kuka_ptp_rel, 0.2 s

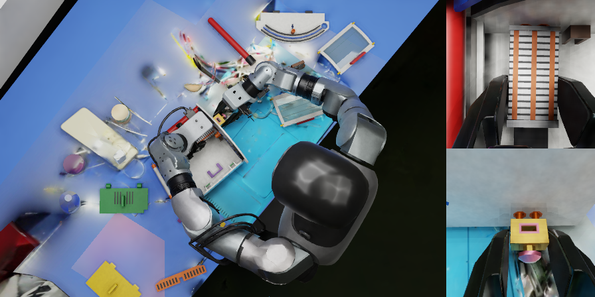R joints -33 -32 16 25 10 -4 64, 294 -87 31, 26 83 -49, 95 -30 0, 28. L joints -82 22 -76 51 -23 5 -66, 316 -14 33, -15 -49 -86, -95 30 -1, 38. Camera 130 154 1206, 10 -15 -98, -84 -55 0

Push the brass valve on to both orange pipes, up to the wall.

R: PTP_REL {A1 -0.26, A2 0.35, A3 0.20, A4 -0.01, A5 -0.13, A6 0.28, A7 -0.25}
R: GRIP(0.0)
L: GRIP(0.0)
